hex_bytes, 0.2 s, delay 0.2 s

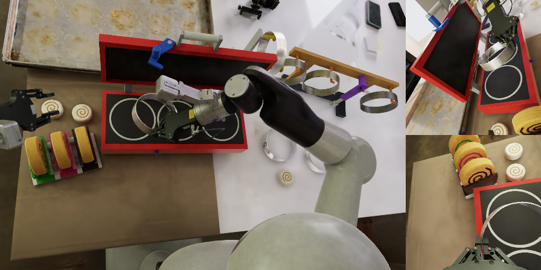R 84 695 240, -66 73 -16, -1 21 98, 3. L -167 653 267, 68 47 57, 26 57 -78, 34. Camera 864, 28 91 32, 96 -29 0

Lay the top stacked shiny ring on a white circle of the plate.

8628468B67616EC75BFFF80080080080080080085D
